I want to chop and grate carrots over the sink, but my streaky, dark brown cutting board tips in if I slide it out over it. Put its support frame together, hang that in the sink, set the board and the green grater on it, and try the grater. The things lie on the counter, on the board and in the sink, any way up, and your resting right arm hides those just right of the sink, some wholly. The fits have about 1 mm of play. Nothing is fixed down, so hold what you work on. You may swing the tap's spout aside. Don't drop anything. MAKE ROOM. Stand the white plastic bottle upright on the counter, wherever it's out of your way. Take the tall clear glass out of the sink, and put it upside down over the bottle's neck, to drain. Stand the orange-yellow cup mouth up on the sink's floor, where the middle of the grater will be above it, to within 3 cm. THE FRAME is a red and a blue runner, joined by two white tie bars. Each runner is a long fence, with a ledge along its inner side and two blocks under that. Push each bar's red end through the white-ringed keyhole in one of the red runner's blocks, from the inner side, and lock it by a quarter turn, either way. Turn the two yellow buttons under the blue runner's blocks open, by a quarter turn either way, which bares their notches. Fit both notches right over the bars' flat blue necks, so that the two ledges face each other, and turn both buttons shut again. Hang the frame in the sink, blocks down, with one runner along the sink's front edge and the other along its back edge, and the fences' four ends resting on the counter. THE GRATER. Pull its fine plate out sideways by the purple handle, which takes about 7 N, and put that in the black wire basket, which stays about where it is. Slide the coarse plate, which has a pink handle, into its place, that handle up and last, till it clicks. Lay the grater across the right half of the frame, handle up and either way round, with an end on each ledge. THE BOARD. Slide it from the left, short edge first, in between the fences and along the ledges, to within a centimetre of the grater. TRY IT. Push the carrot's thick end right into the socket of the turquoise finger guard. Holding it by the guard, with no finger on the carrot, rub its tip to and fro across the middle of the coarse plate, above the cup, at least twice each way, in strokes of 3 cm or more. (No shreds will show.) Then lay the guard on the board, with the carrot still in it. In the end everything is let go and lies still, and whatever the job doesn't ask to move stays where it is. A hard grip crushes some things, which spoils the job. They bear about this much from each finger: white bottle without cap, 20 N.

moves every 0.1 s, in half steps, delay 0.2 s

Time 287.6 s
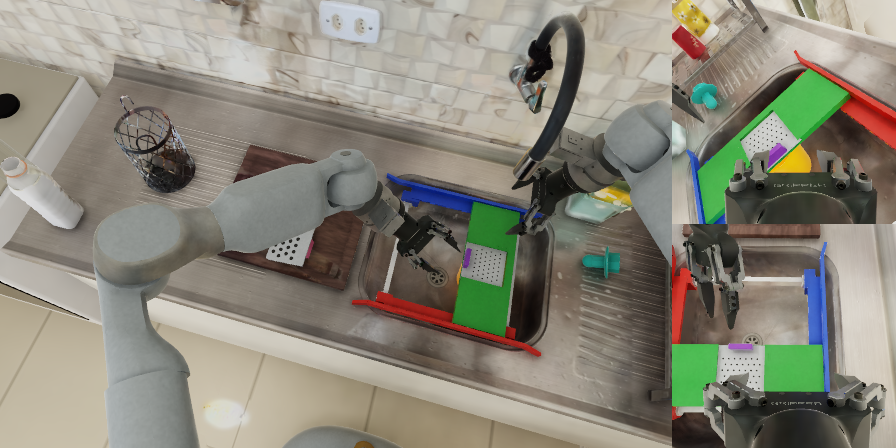C566 R588706345467594508526501597101e610610255 L560719327573565477437550441058e431640298

R494506497 L500508504471480497500
R487510493500500504500 L504508503470478500500
R477518487498500510500e521518493 L505508504470478502500
R472524485499502512500e525524491 L506504508471478502500e508490503
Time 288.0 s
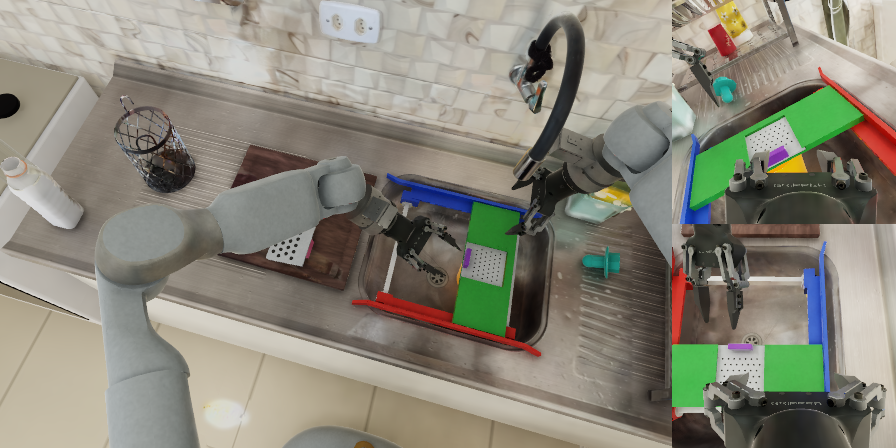C566 R588706345467594508527501596101e610610255 L561719327580555475450537422058e431641298

R460538476497500511500 L504506516474480502500e514480506
R451546467496496509500 L500512518479484507500
R452546469497496508500 L499512519481484508500
R453546466498498501500 L502512521483486507500
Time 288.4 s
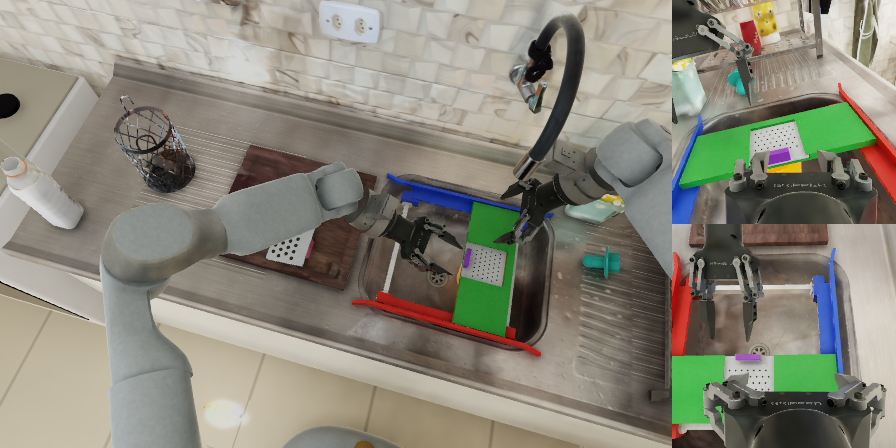C566 R581712341460592507527504596101e614614254 L563720329583550476464517408058e433640299

R455544467500498496500 L502514521485488506500e524488508
R455538467499496494500 L501510524488488507500e527480508
R472524476 L497510520493492508500
R477518483500498496500e507506496 L497508511
